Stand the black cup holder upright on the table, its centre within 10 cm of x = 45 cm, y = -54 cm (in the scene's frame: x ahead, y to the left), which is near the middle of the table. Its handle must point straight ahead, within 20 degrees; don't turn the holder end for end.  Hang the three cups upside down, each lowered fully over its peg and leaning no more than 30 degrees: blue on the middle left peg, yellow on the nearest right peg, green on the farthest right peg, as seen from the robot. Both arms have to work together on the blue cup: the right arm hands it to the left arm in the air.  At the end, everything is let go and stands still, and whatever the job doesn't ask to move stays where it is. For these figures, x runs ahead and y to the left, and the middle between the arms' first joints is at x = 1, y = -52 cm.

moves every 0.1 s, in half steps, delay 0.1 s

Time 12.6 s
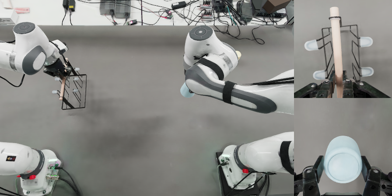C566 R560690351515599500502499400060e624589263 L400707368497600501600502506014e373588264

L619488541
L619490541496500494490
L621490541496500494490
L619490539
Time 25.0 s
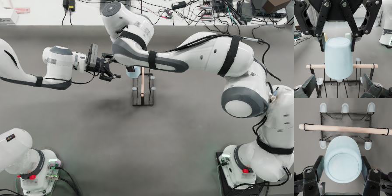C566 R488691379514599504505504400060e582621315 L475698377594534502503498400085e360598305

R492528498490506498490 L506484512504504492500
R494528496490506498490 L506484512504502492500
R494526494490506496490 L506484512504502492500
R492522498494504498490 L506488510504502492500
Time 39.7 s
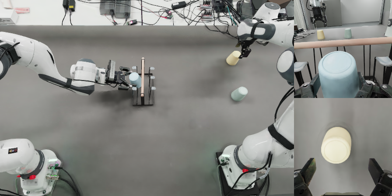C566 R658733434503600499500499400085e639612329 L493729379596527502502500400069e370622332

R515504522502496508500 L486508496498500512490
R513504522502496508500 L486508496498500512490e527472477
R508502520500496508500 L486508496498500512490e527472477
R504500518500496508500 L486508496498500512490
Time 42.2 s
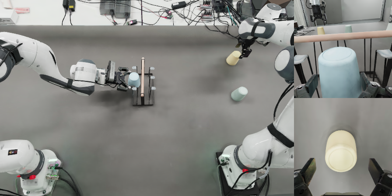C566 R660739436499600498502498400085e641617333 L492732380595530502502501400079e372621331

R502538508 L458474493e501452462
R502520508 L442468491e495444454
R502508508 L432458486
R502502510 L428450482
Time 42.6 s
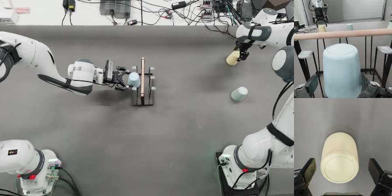C566 R660744436499600497502497400085e641619335 L486731381595531504504501400079e372618329

R502502510504500498460 L427444478
R502502510504500498460 L423440474
R502502506504500498460 L419438472498506502500
R500502504502500500460 L419436472498506502500
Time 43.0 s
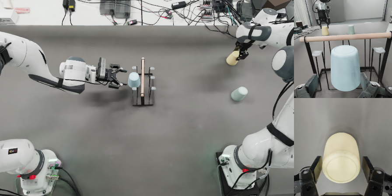C566 R660744437500600499502499400060e641619335 L477725382595531505505501400079e369611323

R500504502502500500460 L419430470498506502500
R500504498500500500460 L421428470498506502500
R498492498500500500460 L433436468498506502500
R498478498 L445446467498506504500
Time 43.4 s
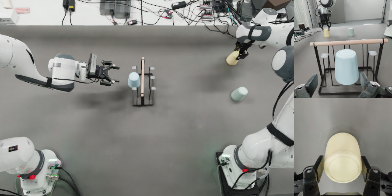C566 R661744437500600499502499400060e641619334 L467717382595530505505501400079e367605316

R484454490 L463464467498508504500
R470428483 L477478467496508504500
R467418477 L485486472496506502500
R451412459 L489490474496506500500
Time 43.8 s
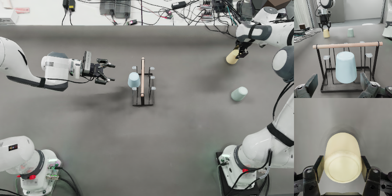C566 R658739439499600502503502400060e640617333 L464714381595531505505501400079e367601311

R437416442 L489490476498506500500
R438428436494504498490 L489488478498506500500
R432432430494504498490 L488490482
R432434426494504496490 L490490488
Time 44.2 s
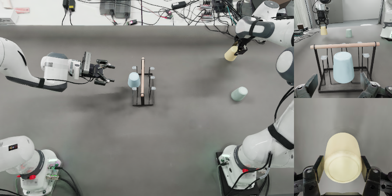C566 R649730436498600502504502400060e638611328 L463713379595531503503500400079e367601310

R452448435494504496490 L496492492
R450446433494504496490 L500496496
R448442431494504496490 L504498498
R460450437494504496490
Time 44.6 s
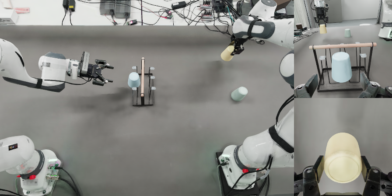C566 R640724431497600502504502400060e635606322 L462712378595532502502500400079e367599308

R454444435494504494490
R448440433494504494490 L502502502
R461450439494504494490 L500504504
R456446437494504492490 L500504504
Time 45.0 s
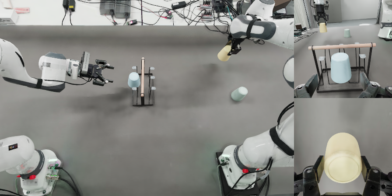C566 R632718427497600502503502400060e633602316 L463712378595531502502500400079e367599308

R454442433494504492490 L500504504
R465452439494504492490 L502504502
R462446437494502492490 L502504502
R458442435494502492490 L502504502
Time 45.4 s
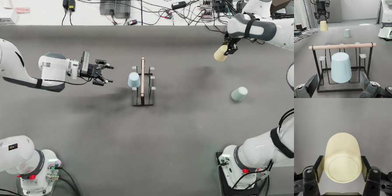C566 R623713423496600502503502400060e631599311 L462712378595531502502500400079e367599308

R469452441496502490490 L502504502
R463446439496504490490 L502504502
R458444435496504490490 L502504502
R469452441496504490490 L502504502
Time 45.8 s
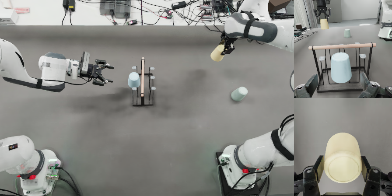C566 R615707419496600501503501400060e629596306 L462712378595531502502500400079e367599308

R465450439496502490490 L502504502
R462448437496504490490 L502504502
R452448431496504490490 L502504502
R444448429496504490490 L500502502
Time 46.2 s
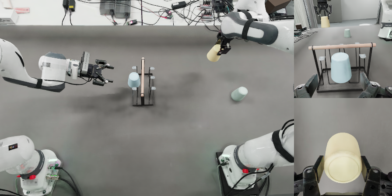C566 R606701414496600501503501400060e628594301 L463712378595531502502500400079e367599308

R440456427498502490490 L500502504
R442462427498504490490
R442474425498504490490 L500500504
R444480425498504490490 L502498504e508498498
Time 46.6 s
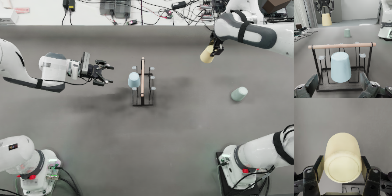C566 R593697407496600500504501400060e626592297 L462713378595532502502499400079e367600309

R444486427498504490490 L502498504e508498498
R444488429498504490490 L502498504
R444488431498504490490 L504496502
R444488433500504490490 L504496500
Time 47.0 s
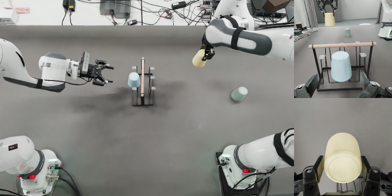C566 R580697400496600499504500400060e624592294 L462713378595532502502500400079e367600309

R444486433500504490490 L504494500
R444486433500504490490 L502494500
R446486435500504490490 L500494500
R446488437502504490490 L498496500
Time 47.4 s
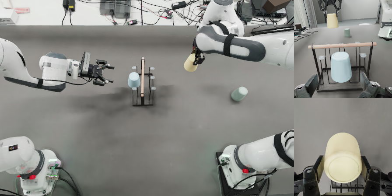C566 R567697392496600499504499400060e622591292 L463713378595532502502500400079e368600309

R448488437502504490490
R447488439502504490490
R447488441502504490490
R447488443502504490490
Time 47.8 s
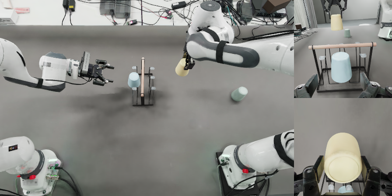C566 R555697385496600498504499400060e620591291 L463713378595531502502500400079e368600309

R445490445502504490490
R443490449502504490490
R441492453502504490490
R439492457502504490490
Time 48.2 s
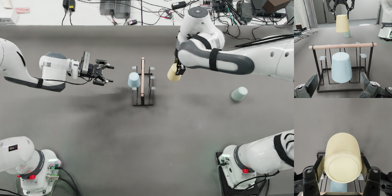C566 R543697376496600498504498400060e618591290 L463713379595531502502500400079e368600309

R437494460504504490490
R433496464502504492490
R431498466502504492490
R435498472502504492490
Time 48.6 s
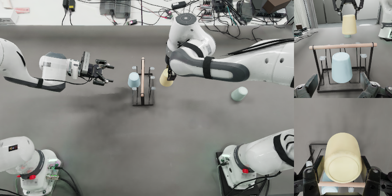C566 R532697368496600498504499400060e616592289 L463713379595531502502500400079e368600309

R452498483502504490490
R460498489502502490490
R468498491502502490490
R472496493502504490490
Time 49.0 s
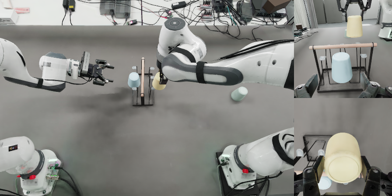C566 R523697364496600499504499400060e614593291 L463713379595531502502500400079e368600309

R478496493502504490490
R482496494502504490490
R492496498502504490490
R494494498502504488490
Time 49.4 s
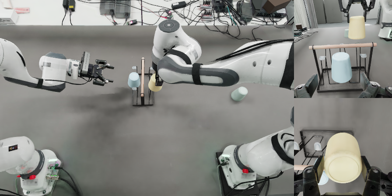C566 R519698362495600498504499400060e612593293 L463713378595531502502500400079e368600309

R496494498502504488490
R494494498502504490490
R492496498502504490490
R496496500502504490490
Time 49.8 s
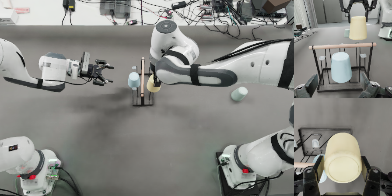C566 R517697361495600498504498400060e611594293 L462712378595531502502500400079e368599308

R500496502504504490490
R504496504504504488490
R508494504504504488490
R508494504502502490490
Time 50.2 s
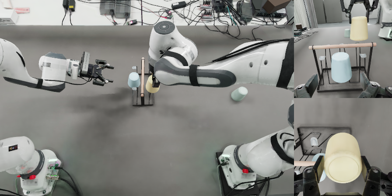C566 R516698361496600498504499400060e611594294 L462712378595531502502500400079e368599308

R508494504502502490490
R506494504502502492490
R502498504502502494490
hold
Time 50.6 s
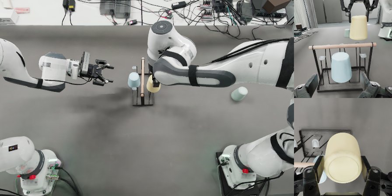C566 R516697361500600500503500400060e610594294 L462712378595531502502500400079e368599308

hold
R504502502
R504500502
hold
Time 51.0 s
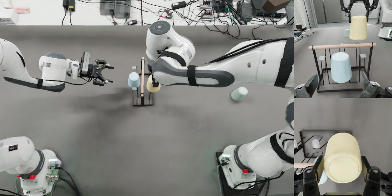C566 R516697361500600500502500400060e610595295 L463712378595531502502500400079e368599308

hold
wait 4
R504508502
R506518502
R506542502
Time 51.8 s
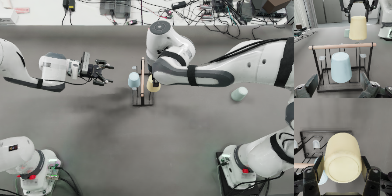C566 R517697362501600500502500400060e609595295 L463712378595531502502500400079e368599308

R504566502
R502586500
R498596500
R496592500
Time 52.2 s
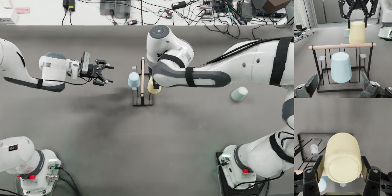C566 R518706362502600499503499400060e608596298 L463712378595531502502500400079e368599308

R496580500
R496564498
R498552498
R498542498
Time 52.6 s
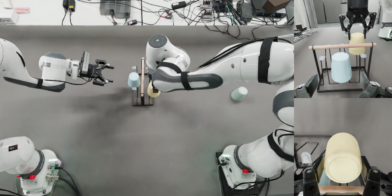C566 R517717362502600498504498400060e606598301 L462712378595531502502500400079e368599308

R498536498
R498532498
R498530498
R498526498
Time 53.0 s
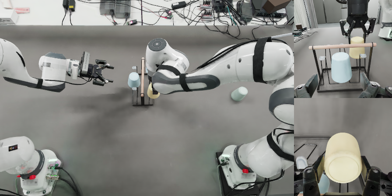C566 R517720362502600499504498400060e605599303 L462712378595531502502500400079e368599308

R498526498
R498526498
R500522498
R500516498
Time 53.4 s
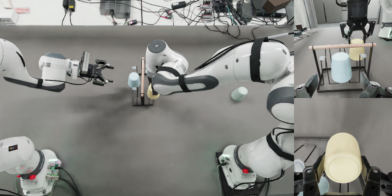C566 R517723362502600499504498400060e604600304 L462712378595531502502500400079e368599308

R500512498
R498510498
R498510498
R498510498
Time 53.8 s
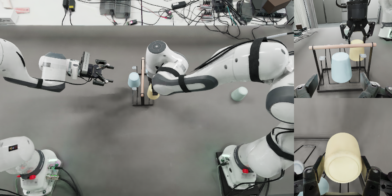C566 R517723362502600499503499400060e604600304 L462712378595531502502500400079e368599308

R500508496
R504508496
R506508494
R506508494
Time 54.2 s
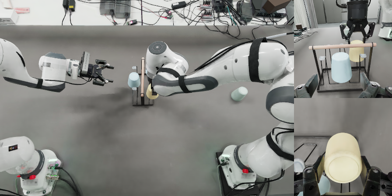C566 R516723363500600500503500400060e604600304 L462712378595531502502500400079e368599308

R508508494
R508506494500500500514
R508506494500500500514
R508506494500500500514
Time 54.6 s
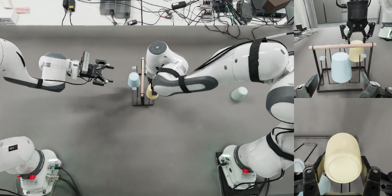C566 R516724363500600500503500400065e604600304 L462712378595531502502500400079e368599308

R508506494500500500508
R504498498
R500492504
R500488506
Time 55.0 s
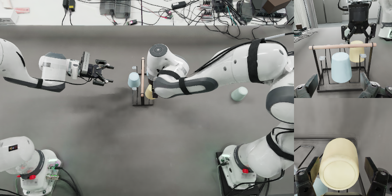C566 R517726361500600499503499400074e604600304 L462712378595531502502500400079e368599308

R500488504
R500490504
R500490504
R500494502
R504484502
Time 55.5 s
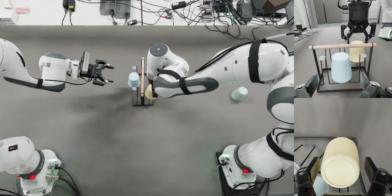C566 R517724362500600500503500400074e604600303 L462712378595531502502500400079e368599308

R508472500
R522442501
R534416497
R558418491
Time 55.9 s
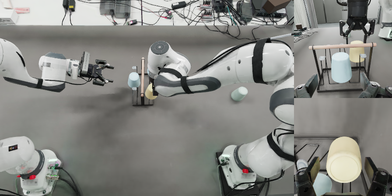C566 R519719364500600503501503400074e607598301 L462712378595531502502500400079e368599308

R574430484492498500500
R563462477492496502500
R573488474492496502500
R581504474492494502500
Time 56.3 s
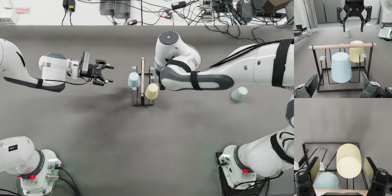C566 R528709366501600504500504400074e612594294 L463712378595531502502500400079e368599308

R591512476490494502500
R596514482492496504500
R598514484494496506500
R596516486496496506500
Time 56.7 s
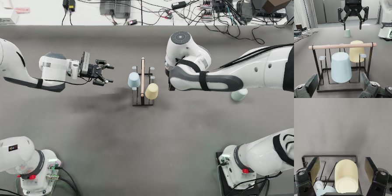C566 R542711365503600501501501400074e617591289 L463712378595531502502500400079e368599308

R594518484498496506511
R592518484498496508511
R590518484498496508510
R590518486498496508500
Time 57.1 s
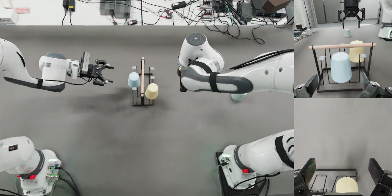C566 R557714365503600501501501400085e621590283 L463712378595531502502500400079e368599308

R590518488498496508500
R590518488498496508500
R590516488498496508500
R588516488498496508500
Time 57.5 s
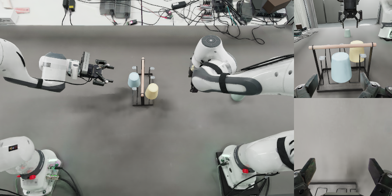C566 R572717366503600500501500400085e624589279 L463712378595531502502500400079e368599308

R588516490498496508500
R586516490498496508500
R586516490500496508500
R586516492500496508500
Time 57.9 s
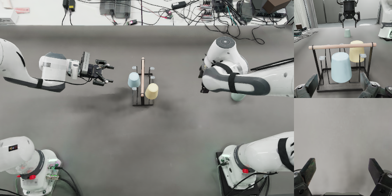C566 R587720366503600500501500400085e627589276 L463712378595531502502500400079e368599308

R586516492500496508500
R588516492500496506500
R588516494500494506500
R588516494502494506500
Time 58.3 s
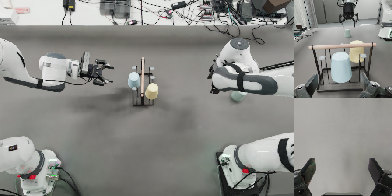C566 R601723367502600499500499400085e629588274 L463712378595531502502500400079e368599308

R590516496502494504500
R592516496502494504500
R594516496502494502500
R596516498502494502500
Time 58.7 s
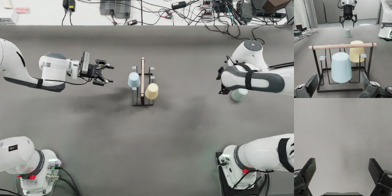C566 R615725367500600498500498400085e631588274 L463712378595531502502500400079e368599308

R596516498502494500500
R594518500502494500500
R594520500502494500500
R594522500502492502500
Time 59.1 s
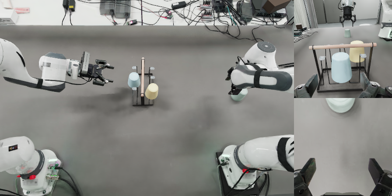C566 R629727367501600499499499400085e633588274 L463712378595531502502500400079e368599308

R594526502502492502500
R590528504500492500500
R568526504500494500500
R556528505498494500500
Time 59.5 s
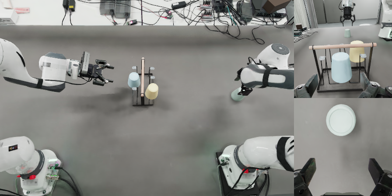C566 R642729367500600500500500400085e635588275 L463712378595531502502500400079e368599308

R548526507498494500500
R546526509498492500500
R546524511498492498500
R542522511498494498500
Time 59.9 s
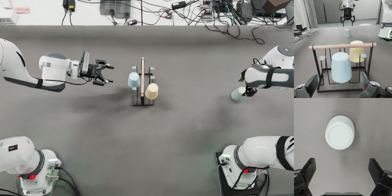C566 R648730366500600500500500400085e636589276 L463712378595531502502500400079e368599308

R532518513498494498500
R528516513498494500500
R528516515498492500500
R532516515498494500500
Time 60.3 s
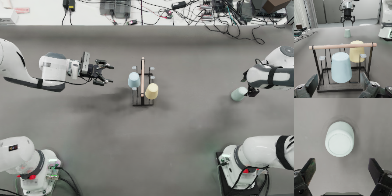C566 R651731366500600500500500400085e636589277 L463712378595531502502500400079e368599308

R532518513498494500500
R530518513498494500500
R524518513500494500500
R518516512500494500500
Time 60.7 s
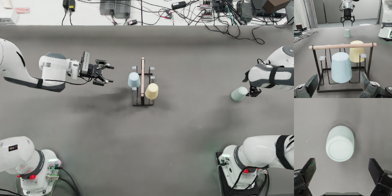C566 R653731367500600500500500400085e637589278 L463712378595531502502500400079e368599308

R514514512498494500500
R512514510498494500500
R512514510498494500500
R512514510498494500500
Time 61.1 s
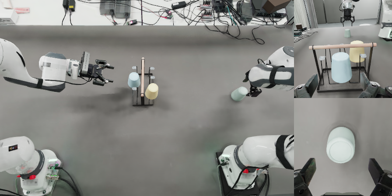C566 R654732367500600500501500400085e637589279 L463712378595531502502500400079e368599308

R510512510
R508510508
R502506506
hold
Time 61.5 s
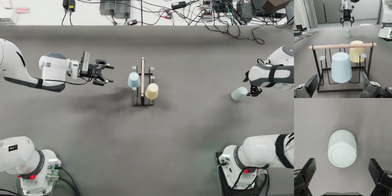C566 R656733368501600499503499400085e637589282 L463712378595531502502500400079e368599308

R496498500
R496496498
R494496498
R494496498
R496496498
